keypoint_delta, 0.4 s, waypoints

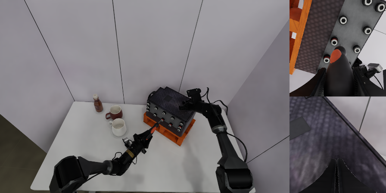R 251 637 544, -26 64 73, 94 1 33, 0. L 44 722 384, 67 -8 74, -33 -92 21, 32. Camera 901, 2 74 68, 100 -3 0

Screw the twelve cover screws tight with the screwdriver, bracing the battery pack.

R499505502502506496502506496 L505506503508539497488477507
